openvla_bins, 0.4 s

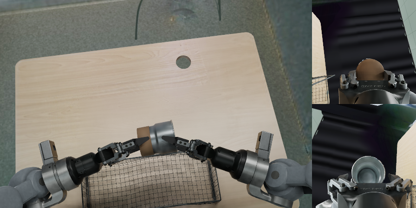R 16 81 893, -95 -31 11, 6 18 98, 101. L -23 85 895, 92 -39 3, -5 -19 -98, 67. Camera 1117, 0 -37 -93

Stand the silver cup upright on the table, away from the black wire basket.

128 128 129 128 128 129 153 128 128 129 128 128 128 137
